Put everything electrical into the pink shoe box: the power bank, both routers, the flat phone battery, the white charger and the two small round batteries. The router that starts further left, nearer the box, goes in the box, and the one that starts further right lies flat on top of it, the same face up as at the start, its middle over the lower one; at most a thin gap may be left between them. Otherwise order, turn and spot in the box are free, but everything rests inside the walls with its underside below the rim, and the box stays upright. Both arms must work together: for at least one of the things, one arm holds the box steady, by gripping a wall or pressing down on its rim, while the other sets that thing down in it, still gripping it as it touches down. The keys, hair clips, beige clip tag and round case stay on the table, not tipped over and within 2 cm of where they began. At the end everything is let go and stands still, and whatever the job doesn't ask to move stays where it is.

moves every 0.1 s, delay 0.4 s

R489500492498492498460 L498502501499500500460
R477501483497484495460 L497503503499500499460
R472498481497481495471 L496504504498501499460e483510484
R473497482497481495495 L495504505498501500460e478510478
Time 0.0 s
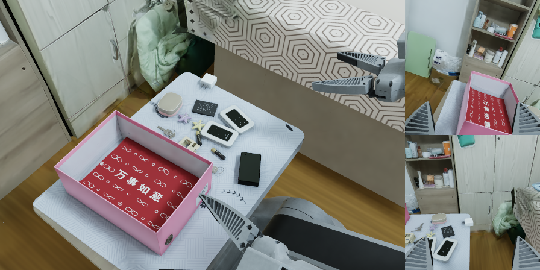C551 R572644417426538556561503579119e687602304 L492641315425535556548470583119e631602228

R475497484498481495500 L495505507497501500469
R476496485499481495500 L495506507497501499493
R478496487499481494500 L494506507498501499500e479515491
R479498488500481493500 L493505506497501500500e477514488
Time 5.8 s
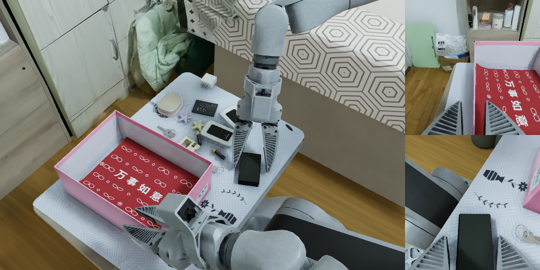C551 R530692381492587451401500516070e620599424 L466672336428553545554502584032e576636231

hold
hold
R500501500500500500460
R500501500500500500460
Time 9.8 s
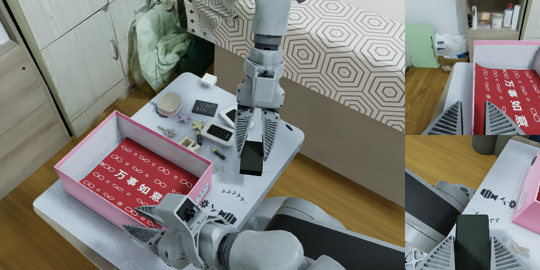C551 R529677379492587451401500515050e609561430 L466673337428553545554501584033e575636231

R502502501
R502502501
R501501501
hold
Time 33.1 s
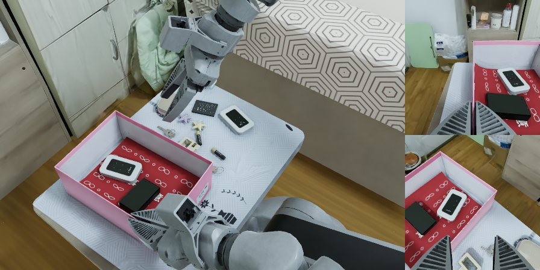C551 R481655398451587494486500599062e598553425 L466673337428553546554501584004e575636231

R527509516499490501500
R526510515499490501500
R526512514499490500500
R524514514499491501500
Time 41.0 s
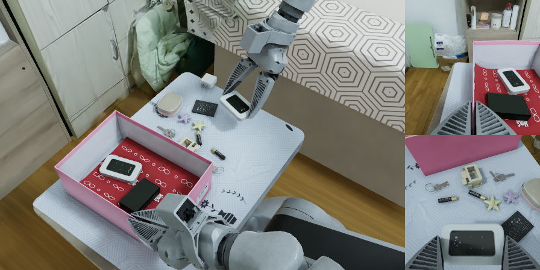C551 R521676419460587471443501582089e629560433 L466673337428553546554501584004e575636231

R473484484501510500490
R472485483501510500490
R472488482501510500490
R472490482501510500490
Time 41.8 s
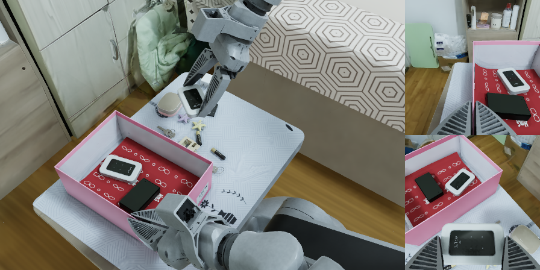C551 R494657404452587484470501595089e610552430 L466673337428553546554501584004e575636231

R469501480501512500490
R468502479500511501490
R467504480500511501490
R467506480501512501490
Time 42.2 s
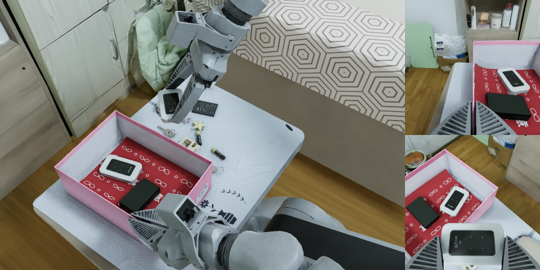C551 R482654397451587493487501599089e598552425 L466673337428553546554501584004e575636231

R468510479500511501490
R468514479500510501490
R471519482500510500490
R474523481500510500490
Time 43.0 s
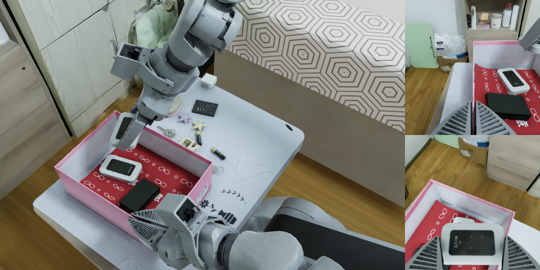C551 R459660384452587510520500598089e574564405 L466673337428553546554501584004e575636231

R497525497500503500490
R498520498
R498516500
R498514501
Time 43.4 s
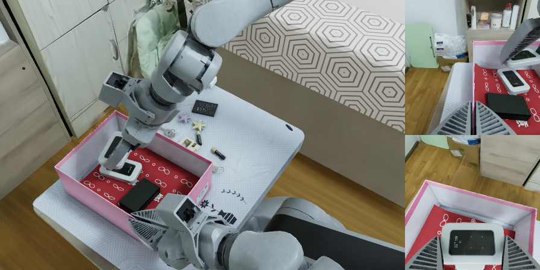C551 R453672380453587515531500595089e569574395 L466673337428553546554501584004e575636231

R498511501
R499509500
R498508500
R498507501
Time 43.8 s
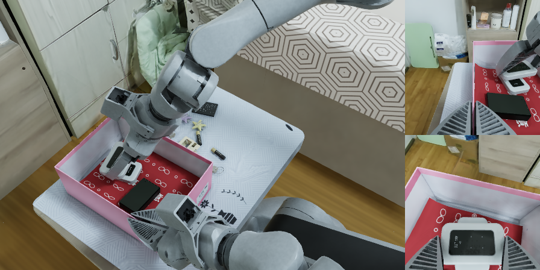C551 R453680379453587516532500595089e568580391 L466673337428553546554501584004e575636231

R498506501
R498506501
R498506501
R498504501
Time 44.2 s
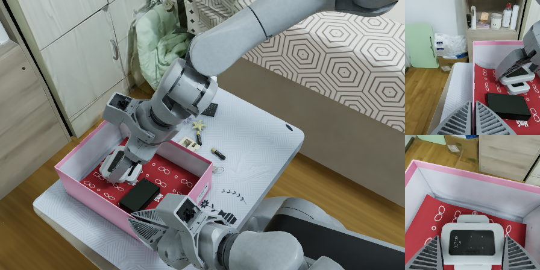C551 R453683379453587516532500595089e568582390 L466673337428553546554501584004e575636231

R498501501
R499501501
hold
R499501502
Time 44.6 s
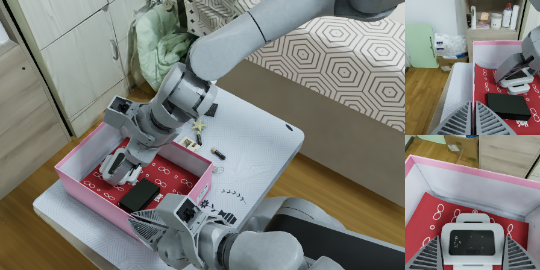C551 R453685379453587516532500595089e568583389 L466673337428553546554501584004e575636231

hold
hold
hold
R500500500500500500514
R500500500500500500513
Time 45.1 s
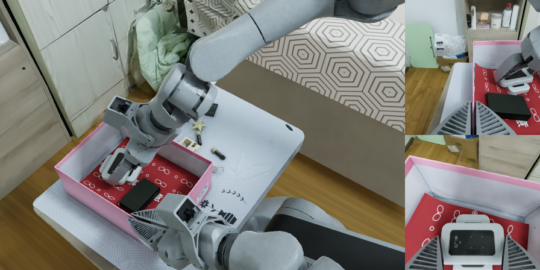C551 R452685379453587516533500595089e568584389 L466673337428553546554501584004e575636231

R500500500500500500512
hold
hold
hold
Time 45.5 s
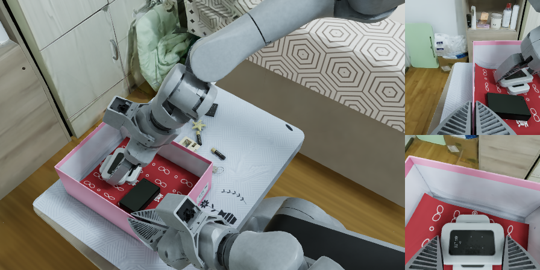C551 R452685379453587516533500595094e568584389 L466673337428553546554501584004e575636231

hold
R500489500
R500478500
R500459502
R502448504
R508443512500500499500
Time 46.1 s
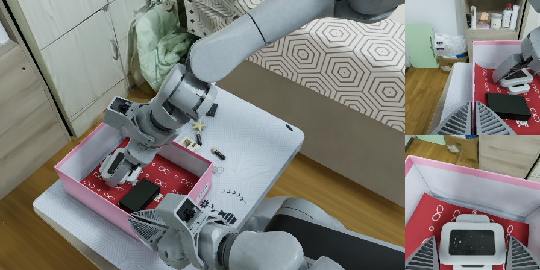C551 R453685379453587516532500595100e568583390 L466673337428553546554501584004e575636231

R514442518500499498500
R518455522
R520469524
R524484525499500499500
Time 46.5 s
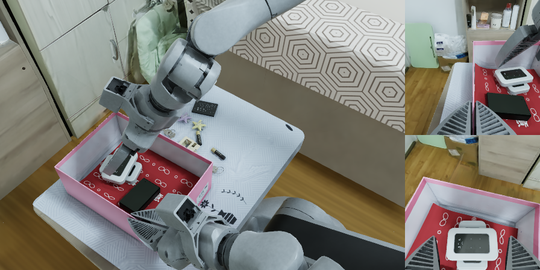C551 R454670380453587516532500595100e569574395 L466673337428553546554501584004e575636231

R524490527
R526497528499500498500e521481522
R525500528e521483520
R522498525
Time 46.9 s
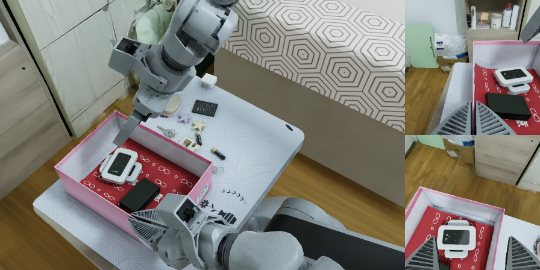C551 R461656388454588515531500595100e575562406 L466673337428553546554501584004e575636231

R522502526500500500500
R523506527499499499500
R523508526
R525511525
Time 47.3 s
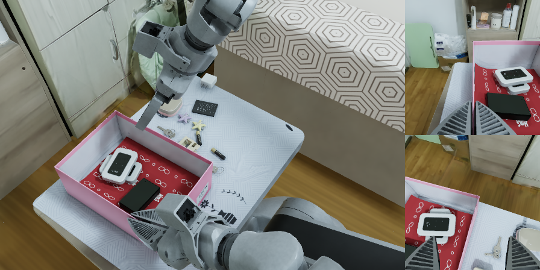C551 R472656398457589514531500595100e583557415 L466673337428553546554501584004e575636231

R524512523500500499500
R522513523499500499500
R520514523
R522518523500500498500
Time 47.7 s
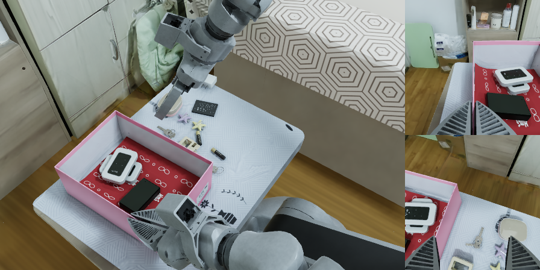C551 R481660409457589513530500596100e593557422 L466673337428553546554501584004e575636231

R523520521
R523522519
R522523518499499499500
R512514511
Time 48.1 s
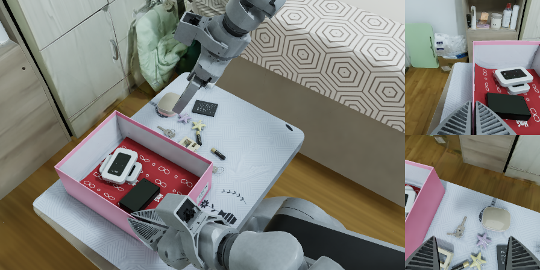C551 R490666418458590513529500596100e601558427 L466673337428553546554501584004e575636231

R510512510
R511513512
R512514512
R507509507
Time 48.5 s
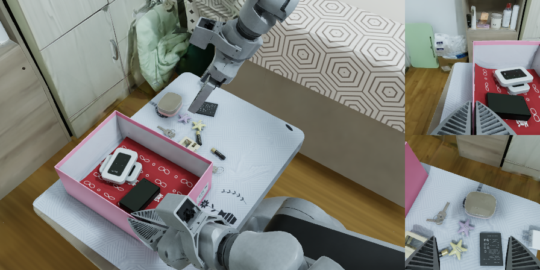C551 R498674426459591512528499596100e607561429 L466673337428553546554501584004e575636231

R505508505
R505508505
R505507505
R504505505
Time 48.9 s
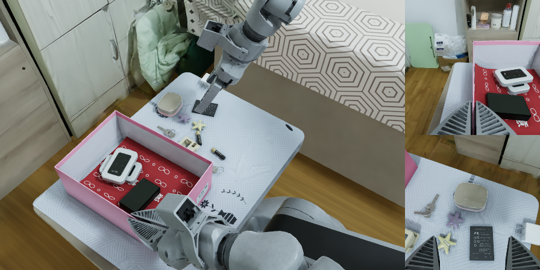C551 R502679430460591512528499596100e610563430 L466673337428553546554501584004e575636231

R503505505
R503505504
R503504504
R503504504
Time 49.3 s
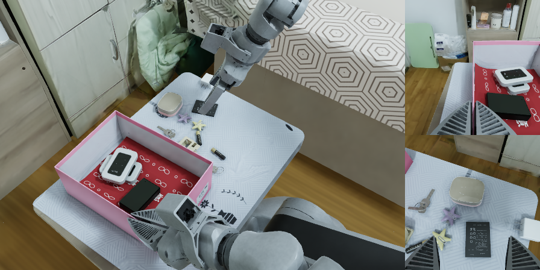C551 R504682432460591512528500596100e611564431 L466673337428553546554501584004e575636231

R502503503
R501502502
R500501502
hold
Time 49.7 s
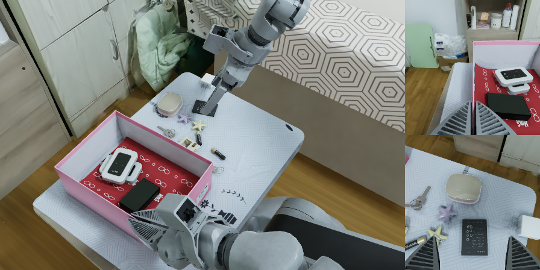C551 R505684433460591512528500596100e612565431 L466673337428553546554501584004e575636231

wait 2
R500500501500501500462
R500500501500500500462
R500500501500500500481
hold
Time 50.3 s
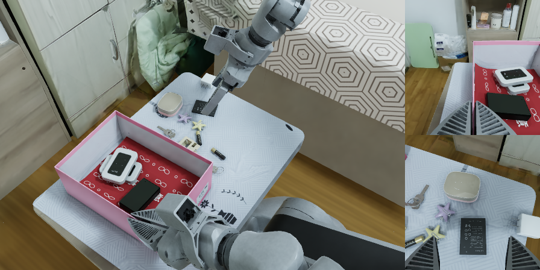C551 R506685433460591512528500596100e612566431 L466673337428553546554501584004e575636231

hold
hold
hold
R500502500
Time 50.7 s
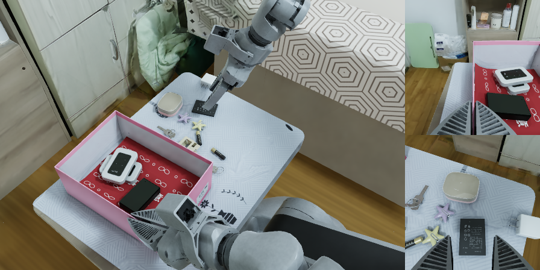C551 R506685434459591512528500596060e612566431 L466673337428553546554501584004e575636231

R499504500
R498506500
R497504500
R497503500
R496504500
R495505499
R496503499
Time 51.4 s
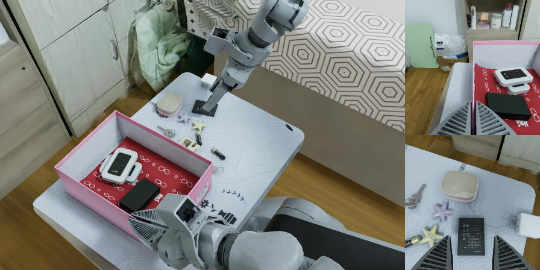C551 R506686434460591512529500596060e612566431 L466673337428553546554501584004e575636231

R496503499
R495504499
R495504499
R495502499
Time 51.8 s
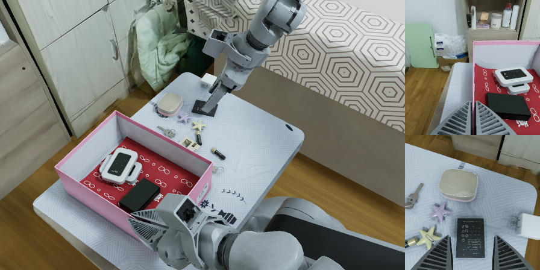C551 R505688435460591512529500596060e611568430 L466673337428553546554501584004e575636231

R495502499
R494503499
R494504499
R495502498
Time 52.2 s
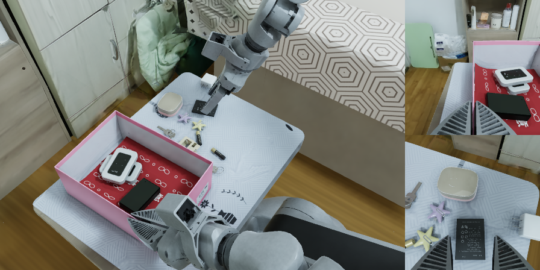C551 R505690435460591512529500596060e610569430 L466673337428553546554501584004e575636231

R495502498
R494502499
R495501499
R495500498
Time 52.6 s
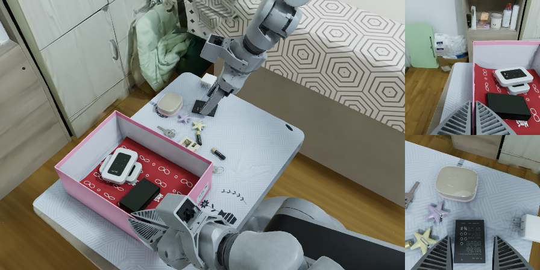C551 R504692435460591512529500596060e609570430 L466673337428553546554501584004e575636231

R495499498
R496499498
R496500499
R496500499
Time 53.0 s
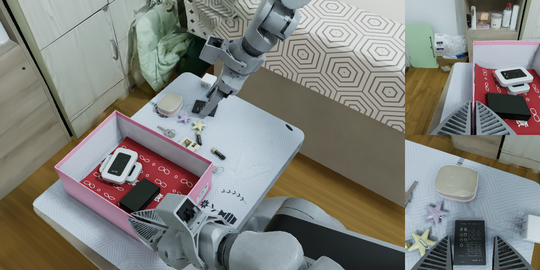C551 R503693435460591512529500596060e608571429 L466673337428553546554501584004e575636231

R497500499
R500500500
hold
hold
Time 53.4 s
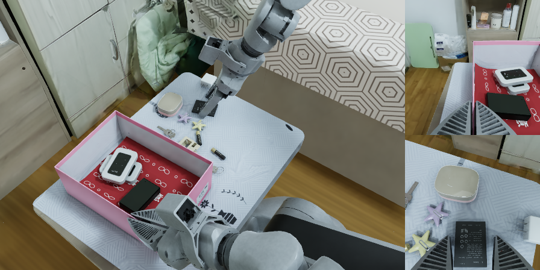C551 R503694435460591512529500596060e608571429 L466673337428553546554501584004e575636231

hold
R500500498500500500460
R500500499500500500460
R500500500500500500460
R500500500500500500460
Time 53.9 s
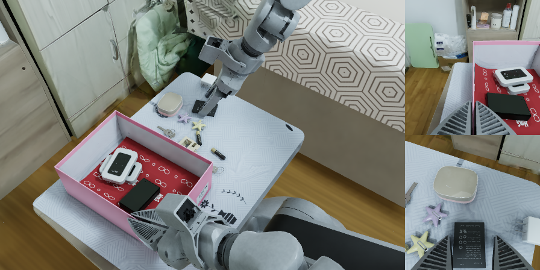C551 R503694436460591512529500596060e608571429 L466673337428553546554501584004e575636231

R500500500500500500460
R500491500
R500482500
R500465501
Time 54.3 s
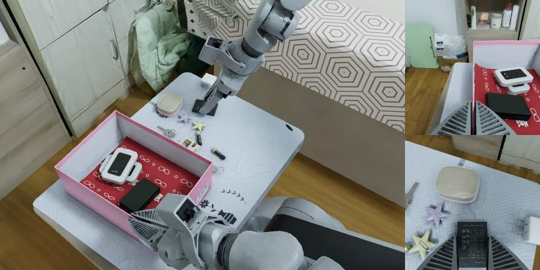C551 R503694435460591512528500596043e608571429 L466673337428553546554501584004e575636231

R499453501
R498466502
R499486502
R501497500
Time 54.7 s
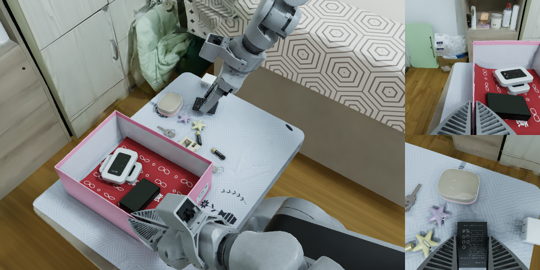C551 R503690435460591512528500596043e609569430 L466673337428553546554501584004e575636231

hold
hold
hold
hold
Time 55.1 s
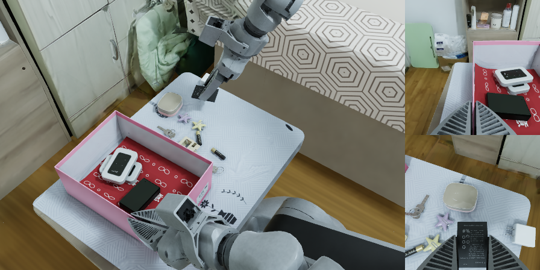C551 R503680435459590512528500596043e611563431 L466673337428553546554501584004e575636231

hold
hold
R493484487
R487469475
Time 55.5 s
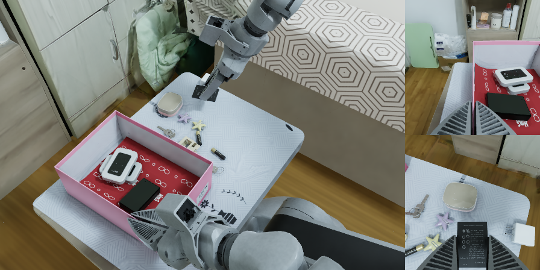C551 R503680435460591512528500596043e611563430 L466673337428553546554501584004e575636231

R481461465500494500490
R480461462501488500490
R480466462501486500490
R482472462500485500490
R483479467500486500490
R483484471501487500490
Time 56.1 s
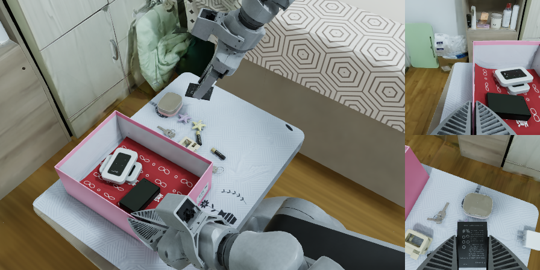C551 R498668425459591510524500597043e607557429 L466673337428553546554501584004e575636231

R484489471501486500490
R484491470501486500490
R484495470500486500490
R483498468500486500490
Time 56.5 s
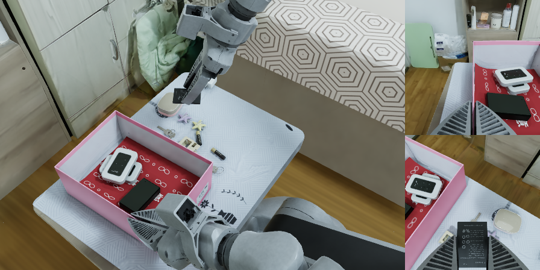C551 R490657410458591501505500600043e601551426 L466673337428553546554501584004e575636231

R484502468501486500490
R485505467500486499490
R485506467500486499490
R485507467500487500490
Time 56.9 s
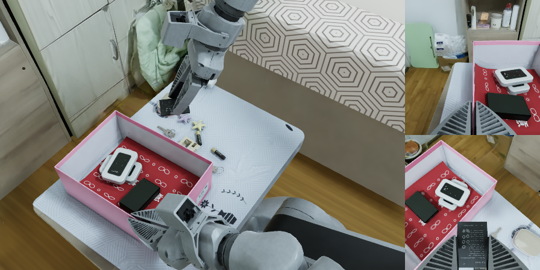C551 R483653397458591493485500599043e593549421 L466673337428553546554501584004e575636231

R485509466500487500490
R483510466500487500490
R483512466500487500490
R484515467500487500490
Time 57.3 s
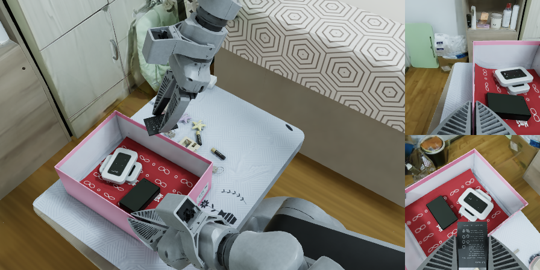C551 R477654384461591486466500594043e584550415 L466673337428553546554501584004e575636231

R486520469500488500490
R487524471500489500490
R490530476500491500490
R492532482500492500490
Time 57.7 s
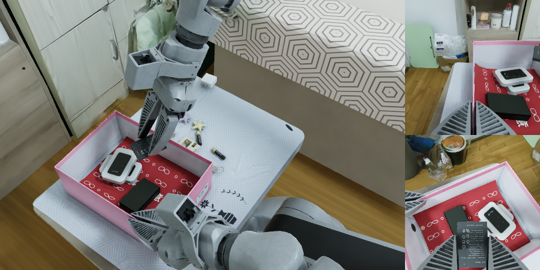C551 R471657371464591479449500586043e576554407 L466673337428553546554501584004e575636231

R496523488499494500490
R498520493
R500521498
R501521498
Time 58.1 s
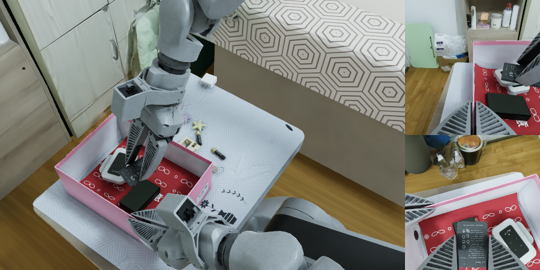C551 R465666361468591475438500578043e570561399 L466673337428553546554501584004e575636231

R500517498
R500513499
R500511500
R500510501
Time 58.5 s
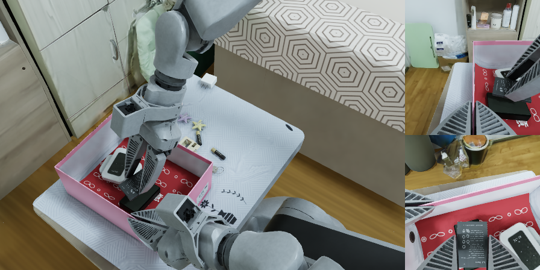C551 R465674359469591473435501576043e568568396 L466673337428553546554501584004e575636231

R500509501
R500509501
R499509501
R500509501
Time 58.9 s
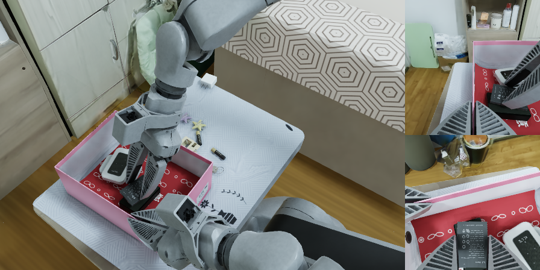C551 R465678358469591472435501576043e568571395 L466673337428553546554501584004e575636231

R500508500
R500505500
R501503499
R501503500
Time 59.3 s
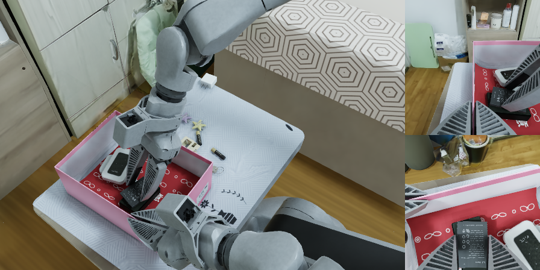C551 R464681358468591473435501576043e568573394 L466673337428553546554501584004e575636231

R501503500
R500502500
hold
hold
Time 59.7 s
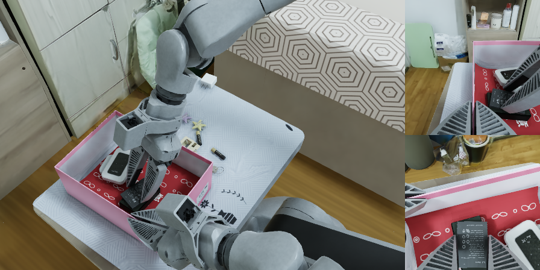C551 R465682358469591473435501576043e568574394 L466673337428553546554501584004e575636231

hold
R501501500501500500514
R501501500501500500511
R501500500500500500510
R500500501
hold
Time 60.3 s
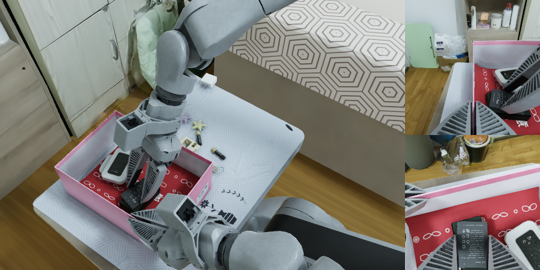C551 R464682358468591473435500576043e568574394 L466673337428553546554501584004e575636231

hold
hold
R500488501
R500477501
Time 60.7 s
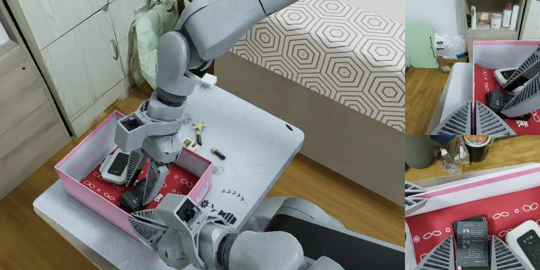C551 R465682358468591473435500576051e568573394 L466673337428553546554501584004e575636231

R501462508501500500500
R504452515
R508456525502499499500
R511466532503498498500
R512478536505498498500
R512484534505498499500
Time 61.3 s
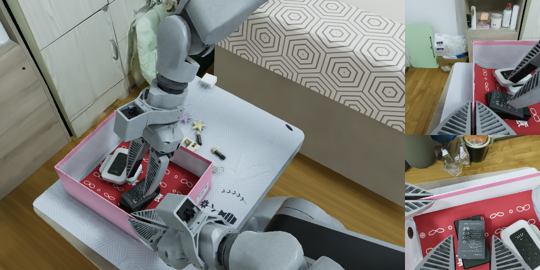C551 R466673360469591474434499575051e569566397 L466673337428553546554501584004e575636231

R513488533504498499500
R513490533504497499500
R512492533504497499500
R512493532504497499500
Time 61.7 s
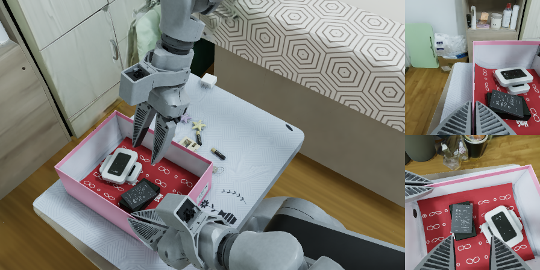C551 R471662372472593477432497573051e572555402 L466673337428553546554501584004e575636231

R512495532505497499500
R512496531505496499500
R512498531505496499500
R511499532505496499500
